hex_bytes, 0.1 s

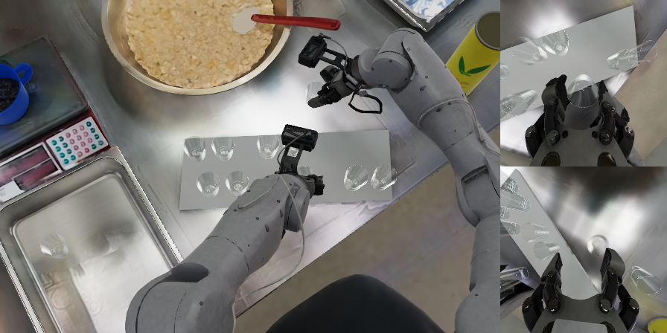R 160 1081 532, -53 84 11, 49 19 85, 76. L 122 1079 326, 30 83 46, 94 -17 -30, 53. Camera 1194, 0 95 31, 100 0 0

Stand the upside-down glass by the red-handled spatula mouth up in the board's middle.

80D83D82D7A67DB7C95F57F681483284B7B283BE76
